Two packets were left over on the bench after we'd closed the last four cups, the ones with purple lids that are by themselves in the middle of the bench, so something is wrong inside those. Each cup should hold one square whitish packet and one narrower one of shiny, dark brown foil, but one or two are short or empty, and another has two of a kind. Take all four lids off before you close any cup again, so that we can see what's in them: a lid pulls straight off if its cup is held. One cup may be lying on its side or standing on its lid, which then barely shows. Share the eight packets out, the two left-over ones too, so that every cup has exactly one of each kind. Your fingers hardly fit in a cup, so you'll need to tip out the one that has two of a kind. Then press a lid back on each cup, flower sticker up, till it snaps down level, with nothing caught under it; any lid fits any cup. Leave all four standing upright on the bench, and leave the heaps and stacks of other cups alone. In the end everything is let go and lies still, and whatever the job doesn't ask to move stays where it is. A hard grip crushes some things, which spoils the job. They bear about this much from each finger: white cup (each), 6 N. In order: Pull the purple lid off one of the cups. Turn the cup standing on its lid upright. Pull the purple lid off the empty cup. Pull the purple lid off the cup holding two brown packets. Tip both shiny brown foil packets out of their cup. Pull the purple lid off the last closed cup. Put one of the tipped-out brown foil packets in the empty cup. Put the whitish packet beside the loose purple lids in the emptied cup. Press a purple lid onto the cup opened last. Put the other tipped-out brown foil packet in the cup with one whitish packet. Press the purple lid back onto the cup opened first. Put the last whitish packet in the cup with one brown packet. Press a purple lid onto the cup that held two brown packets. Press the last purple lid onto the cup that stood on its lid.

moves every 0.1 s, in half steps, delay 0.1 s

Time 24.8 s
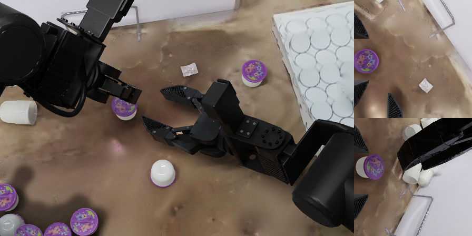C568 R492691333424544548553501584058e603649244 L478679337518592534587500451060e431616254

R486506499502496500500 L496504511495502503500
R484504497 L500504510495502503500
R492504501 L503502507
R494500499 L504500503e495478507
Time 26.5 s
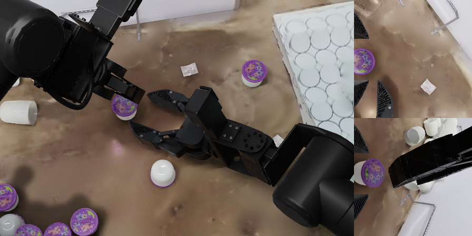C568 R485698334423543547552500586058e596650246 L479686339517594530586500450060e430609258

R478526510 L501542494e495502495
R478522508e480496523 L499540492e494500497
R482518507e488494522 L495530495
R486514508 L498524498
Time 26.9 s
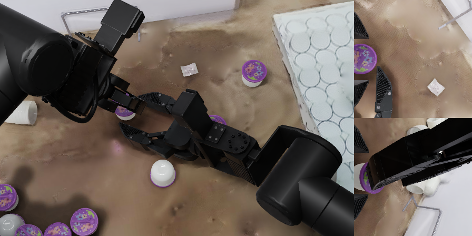C568 R480702335423543547552500586058e591650248 L479694338517594530586500450060e430611257

R490512508 L500520498
R489510506 L503518496
R489510506 L504516499
R489508504e492492519 L505518497
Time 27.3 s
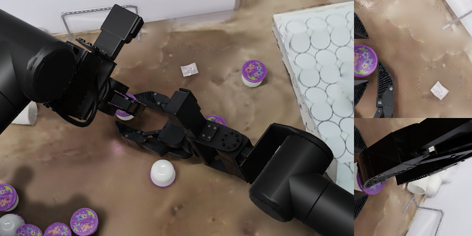C568 R478705337423543547552500586058e588649251 L478697338517594530587500450060e431612256

R489508506e494492521 L504516499
R497508506 L505512497
R501504504 L504506499
R500500500 L504504499
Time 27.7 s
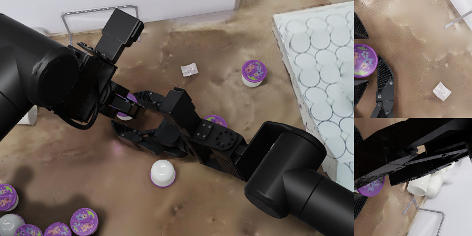C568 R476706337423543547552500586058e587648253 L478699337517594530587500450060e431612256

L504502499
L504502499
L504502499
L504502499
L504502499
L504502499
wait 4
R500502500500498500482
R500500500500498500482
R502500502500498500486
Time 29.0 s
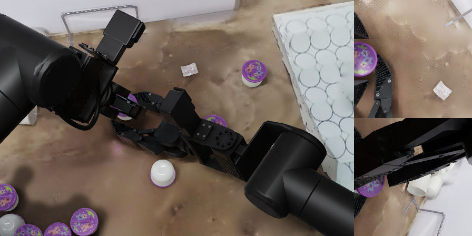C568 R476706337422543546551500586050e587648253 L479700337517594530586500450060e431613256

R502500502500500500495
hold
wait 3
R502500500500500500505
R502500500500500500505
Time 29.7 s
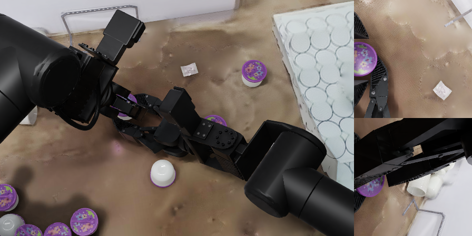C568 R476706337422543546551500586042e587648254 L479700337517594530586500450060e431613256

hold
hold
hold
hold
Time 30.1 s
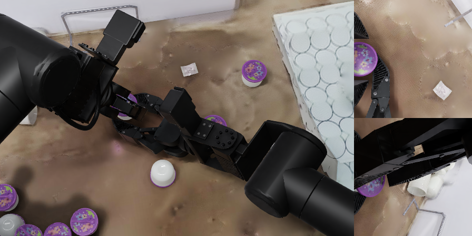C568 R476706337422543546551500586046e587648254 L479700337517594530586500450060e431613256

R500500500500500500493 L500498500500500500485
R500500500500500500493 L500496500500500500485
R500500500500500500495 L498496500500500500488
L498498500500500500495
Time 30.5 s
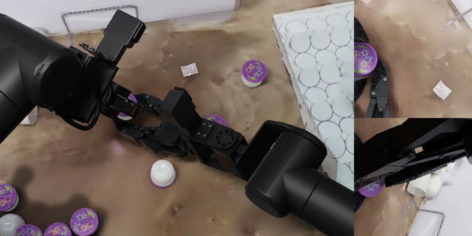C568 R476706337422543546551500586042e587648254 L479700337517594530586501450048e431612256

hold
hold
L500482500
L500466500
L484474475
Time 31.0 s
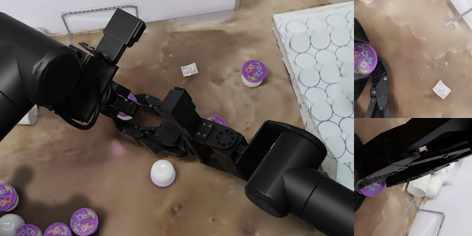C568 R476706337422543546551500586041e587648254 L479698337517594530586500449047e430612256

L464490451
L468506453
L473514457
L472518452
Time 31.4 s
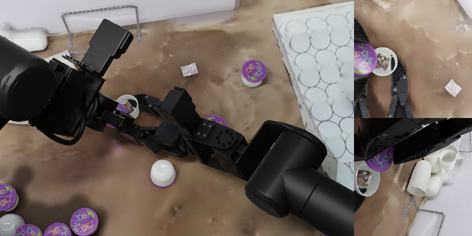C568 R476706337422543546551500586041e587648254 L475696330517594530586500449047e424612250

L465522447
L479516462
L487522479
L492528490
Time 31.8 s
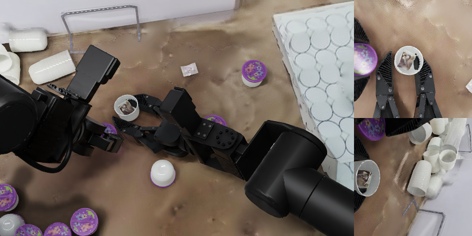C568 R476706337422543546551500586041e587648254 L470700322517594530586500449047e418614243

L492530490
L489524492
L491518494
L493514495
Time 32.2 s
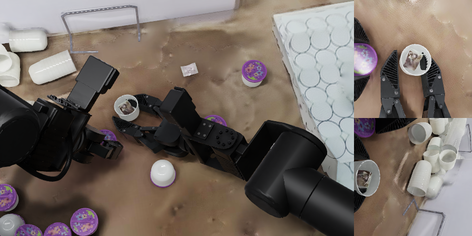C568 R476706337422543546551500586041e587648254 L469704320518594530586500449047e418615242

L494514497
L494516499
L494518499
L498514500
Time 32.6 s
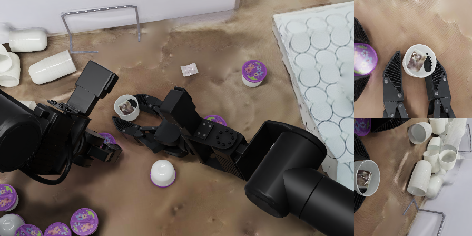C568 R476706337422543546551500586041e587648254 L469707320517594530586500449047e418616241

L498508500
L498504500
L496504497
L496504497
L496504497
L496504497
L496504497
L496504497
R500500500500500500517 L496504497500500500512
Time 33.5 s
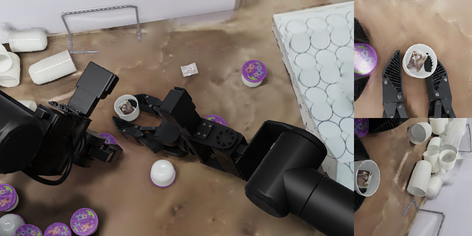C568 R476706337422543546551500586040e587648254 L469708320518594530586500449047e418616241

R500500500500500500517 L496504497500500500512
R516488491500500500513 L496502497498500500510
R532476481500500500505
R542460471498504498500 L498482500
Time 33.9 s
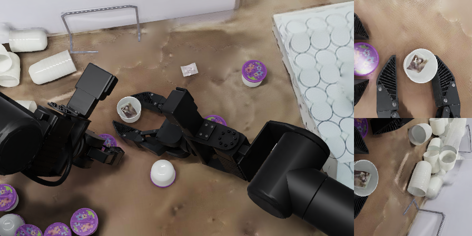C568 R478705336422543546551500586056e590648253 L469708319518594530586500449058e418616241

R541450465495508495500e568492484 L500466500
R536442450492512490500e559494480 L498450502
R534444437488516486500 L492448497504502499500
R528462426488516490500 L492450490507504497500
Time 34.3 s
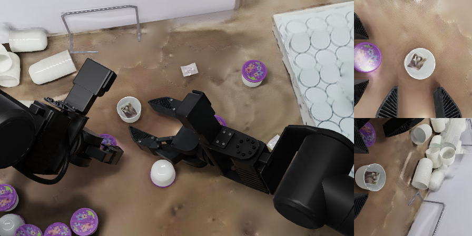C568 R487696329430551550558501581057e601647249 L469702318518594529586499449058e416614240

R529480430492516490500 L492454486507504497500
R530498434492514490500 L494458487504504499500
R526496436489512492500 L494460487504504499500
R528496436489514492500 L492458488505504497500
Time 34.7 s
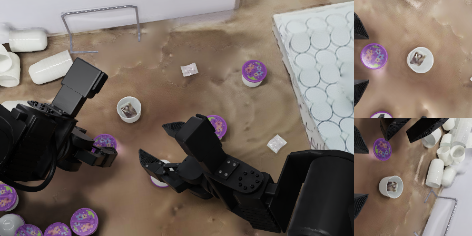C568 R494693316440560553567501574057e604649241 L468694315520593531584500446058e411611236

R525496442491512492500 L492460488505504497500
R513498460495506495500 L495472495
R510496469494506497500 L497478495504502499500
R512496470494508497500 L497478495
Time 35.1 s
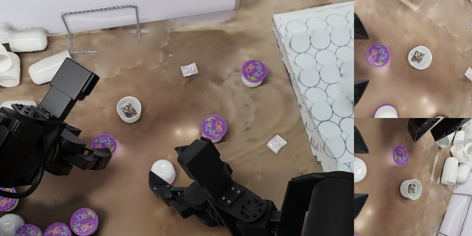C568 R499694306448566554572500569057e604651233 L467689313523592533583500444058e408608233

R510496469494506497500 L495478495502502498500
R509498475496506497500 L497482495
R508496481 L494484499
R505496483498504500500 L498486500502502500500
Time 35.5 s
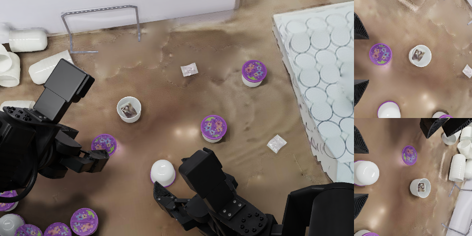C568 R501693301452569554575500566057e602652229 L466686311524591534582499443058e406607231

R507498485496504497500 L496486499
R503496484 L496488499
R503496486498502500500 L496488499502500498500
R504498489 L498488500
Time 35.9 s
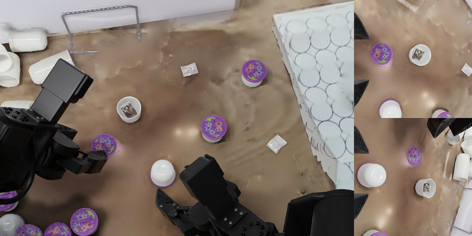C568 R503693299455571554577500564057e602652226 L466684310524591534582500443058e406606230

R501496492 L498492502
R500496498 L500494502
R500498500 L498496502
L498496502
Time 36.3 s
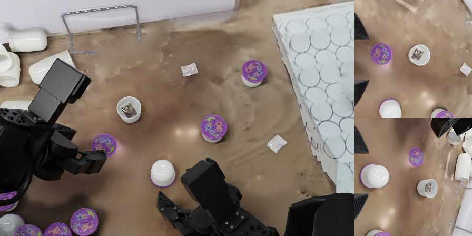C568 R503693297455571554577500564057e602652226 L466683310525591535582500443058e405605229

L500496502
L500496502
L500496502
L500496502
L500496502
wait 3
R488516512
R477528524
R475530526
R478524522
R485516514
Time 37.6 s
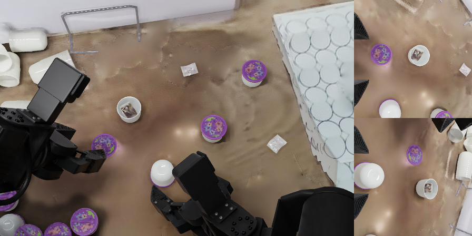C568 R500698302455571554577500564057e599653228 L466683310525590535582500443058e405605229

R488512510
R488512510
R488512508e494498521
R488512508e496498524
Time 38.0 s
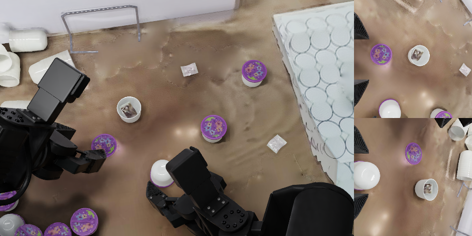C568 R498700304455571554577500564057e598653230 L466683310525590535582500443058e405605229

R492512509
R492512509
R493510507
R493506505
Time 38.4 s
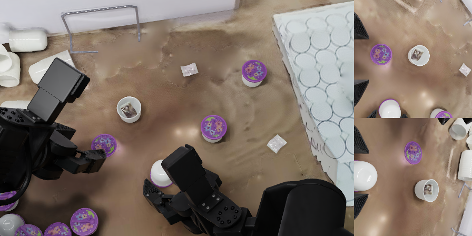C568 R496703305455571554577500564057e597653233 L466683310525590535582500443058e405605229

R496502501
R496500499e498498510
Re500498510
hold
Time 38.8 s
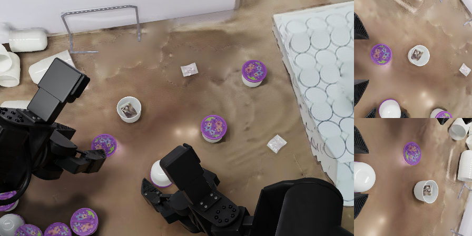C568 R496703306455571554577501564057e597653234 L466683310525590535582500443058e405605229

hold
hold
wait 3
R500500500500502498482
R500500500500502498482
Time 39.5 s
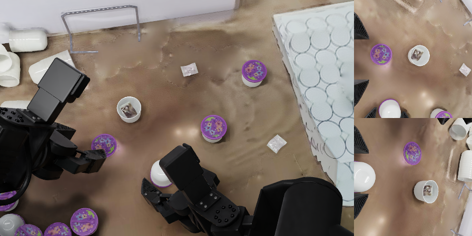C568 R496703306455571554577500564055e597652234 L466683310525590535582500443058e405605229

R496500499500500500487
R498500500500500500495
hold
hold
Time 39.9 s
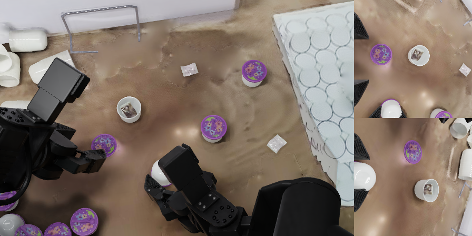C568 R496703306456571555577499563040e597653234 L466683310525590535582500443058e405605229

R498498500500500500506
R498498500500500500506
hold
hold
hold
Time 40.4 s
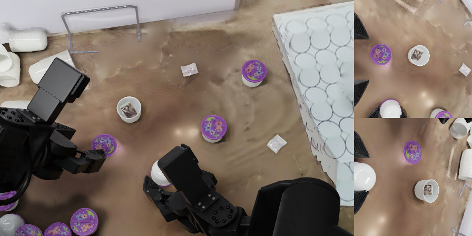C568 R496703306456571555577499563045e596653234 L466683310525590535582500443058e405605229

hold
R500498500500500500492
R500498500500500500492
R500500500500500502494
hold
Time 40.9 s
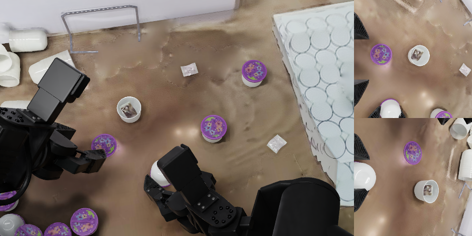C568 R496703306456571555577499563040e596653234 L466683310525590535582500443058e405605229

hold
hold
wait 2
R502478500
R500456500
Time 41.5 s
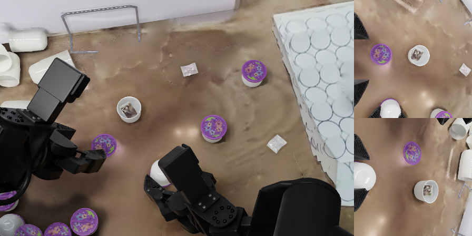C568 R496703305456571554577500563039e597652236 L466683310525590535582500443058e405605229

R497462504521468475500
R495484503542434451500
R499492506552420440500
R497492504554420441500
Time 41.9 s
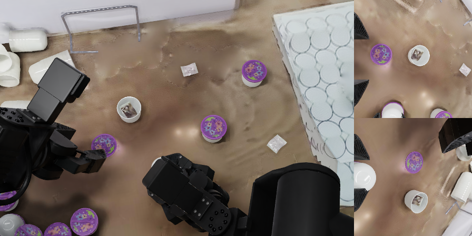C568 R496698305456572554554473580039e599647248 L466683310525590535582500443058e405605229

R497494504554418439500
R497496504554418439500
R501494508554420439500
R503494507554420437500
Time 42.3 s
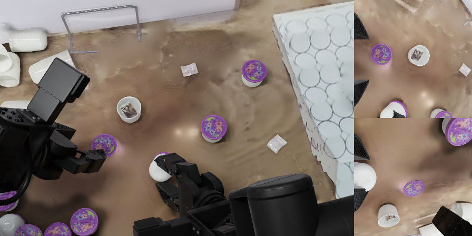C568 R495698305455571554487435575039e596629276 L466683310525590535582500443058e405605229

R499492506554418437500
R502492511556418439500
R504494513556418439500
R506496511554418437500
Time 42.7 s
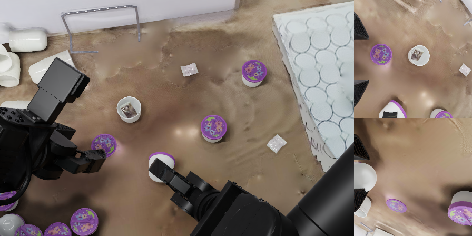C568 R494698304455571554428435524040e577603294 L466683310525590535582500443058e405605229

R504494511556418437500
R506494513556418437500
R519504508546456447500
R525506509543484453500e513550496
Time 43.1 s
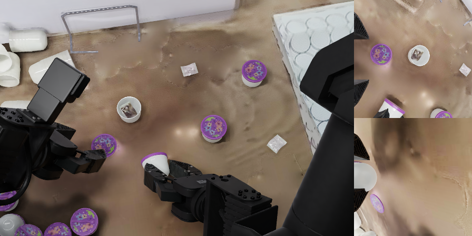C568 R493698304454571554411463473040e560589295 L466683310525590535582500443058e405605229

R526508505537508462500e510580488
R522508502534522472500e508596481
R514510501528528479500e503602472
R511516496523530484500e500600465
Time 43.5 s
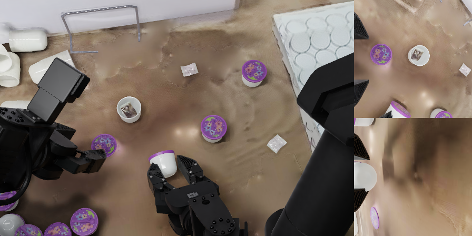C568 R497698306472565571405491471040e561599293 L466683310525590535582500443058e405605229

R503522494512518492500
R497522493503506496500
R498516498e520532489
R498516498500502500500e528536489
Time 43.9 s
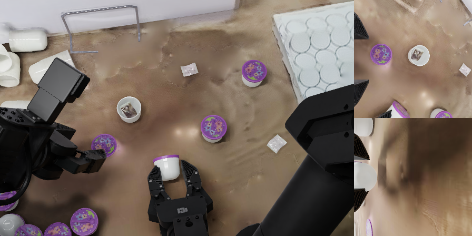C568 R497701305484560578402499480040e562612289 L466683310525590535582500443058e405605229

R506518501500506500500
R502516500
R500508500e514520492
R500504498e513516494
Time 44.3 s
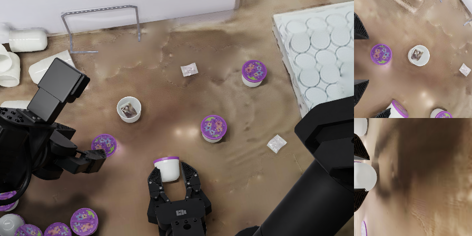C568 R497704305485560579402499482040e565616287 L466683310525590535582500443058e405605229

R504504501
hold
hold
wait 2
R502500500500500498518 L508504499494496499500
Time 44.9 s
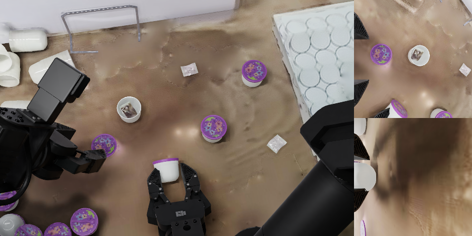C568 R497704305485560579402499482040e566618286 L466683310525590535582500443058e405605230

R502500500500500498518 L514506499488492498500
R504482480500500500514e521512496 L522506502486490497500
R507466461500500500505e527514497 L520504504486490497500
R517468462487498502500 L522506502486490497500
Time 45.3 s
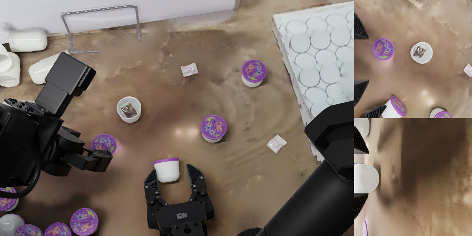C568 R499702303486559579402500482056e569618287 L468684310524593529585494448058e408607234

R520470477477492504500 L520506502486488497500
R526466501471490505500 L522506500486488497500
R529466509467488504500e602434531 L520508500486490499500e516490533
R530464516466488506500e608430522 L520508500486490497500e516486533
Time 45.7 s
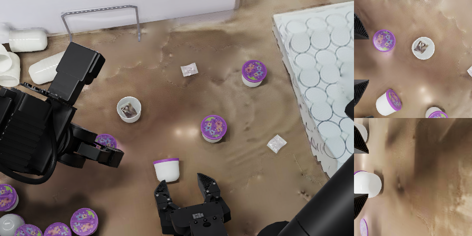C568 R503698298481572566403495477057e581611291 L473685309523595521589488456058e412608240

R531464520466490506500 L516508503486490499500
R531462520468490506500 L518508501486488499500
R531460522468490506500 L522508500486490497500
R531462522469488504500 L520508500484490497500
